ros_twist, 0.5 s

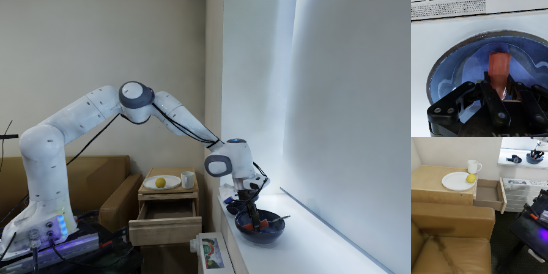R 499 -550 274, 15 -20 -97, 79 61 0, 30. Camera -190 -855 713, 77 62 -13, 63 -78 1

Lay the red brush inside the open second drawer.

twist: {linear: {x: -0.002, y: 0.040, z: 0.157}, angular: {x: 0.07, y: 0.04, z: 0.13}}
gripper: {position: 0.000}
